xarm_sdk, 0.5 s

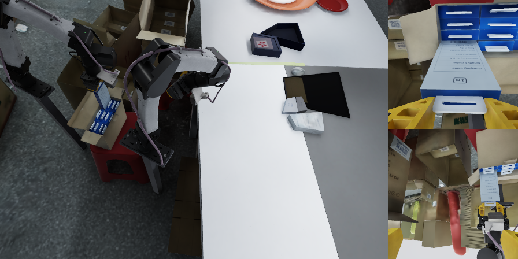R 253 -304 143, 5 74 -67, -100 7 0, 86. L 134 24 56, -2 7 -100, -97 -22 1, 40. Camera -275 -604 865, 46 17 -87, 47 -88 7
right.set_servo_cartesian([252.6, -303.8, 143.2, 179.6, 47.7, -94.2])
right.set_gripper_position(776)
left.set_servo_cartesian([133.9, 24.3, 55.8, 179.5, 4.3, -77.1])
left.set_gripper_position(359)

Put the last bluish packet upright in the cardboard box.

right.set_servo_cartesian([252.6, -303.6, 143.4, 179.5, 47.7, -94.3])
right.set_gripper_position(787)
left.set_servo_cartesian([132.3, 23.7, -15.9, 180.5, 4.8, -76.5])
left.set_gripper_position(315)
